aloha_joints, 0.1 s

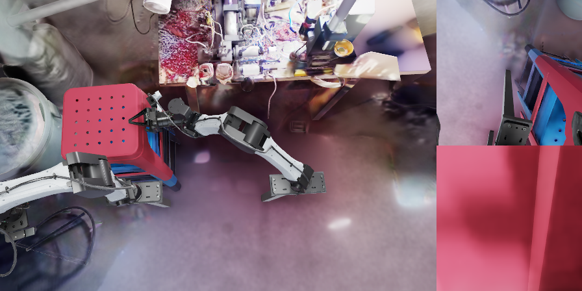R joints 59 144 89 53 -36 88, 241 284 115, -8 100 -3, 2 -3 -100, 60. L joints 105 82 87 -88 0 0, -66 556 235, -3 12 -99, 97 26 0, 98. Camera -117 11 1087, 26 -2 -97, -6 -100 1
[1.831, 1.434, 1.524, -1.531, -0.001, 0.001, 1.00, 1.029, 2.510, 1.555, 0.919, -0.621, 1.531, 0.61]

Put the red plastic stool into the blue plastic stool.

[1.831, 1.434, 1.524, -1.531, -0.001, 0.001, 1.00, 1.026, 2.525, 1.509, 0.984, -0.589, 1.551, 0.20]
